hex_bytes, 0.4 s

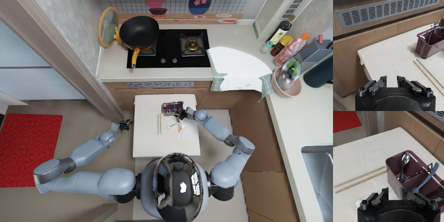R 84 1291 452, -61 74 29, 44 0 90, 24. L -279 1201 366, 33 71 63, 88 0 -47, 23. Camera 1416, 1 94 35, 100 -1 0

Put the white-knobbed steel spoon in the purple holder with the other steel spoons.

62E7907BD99B68C5F2BF3800800800800800800C57
